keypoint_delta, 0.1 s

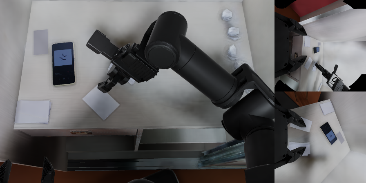R -69 787 337, -39 89 22, 49 0 87, 89. L -265 706 60, -8 31 95, 100 0 8, 92. Camera 846, 3 94 33, 100 -3 0

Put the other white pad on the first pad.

R536499535508508501534509496 L500500500504500501495500500
